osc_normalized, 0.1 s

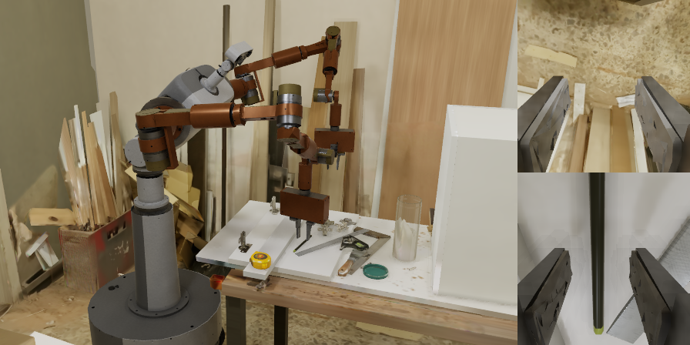R 647 -146 53, 0 0 -100, 97 -22 0, 26. L 660 313 142, -1 0 -100, -98 -20 1, 29. Base. Camera 992 -1768 877, -28 90 -34, 96 29 0

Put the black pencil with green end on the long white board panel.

[-0.001, -0.004, -0.034, 0.000, 0.008, -0.002, 0.49, 0.000, 0.000, 0.000, 0.000, 0.000, 0.000, 0.33, 0.000, 0.000, 0.000]
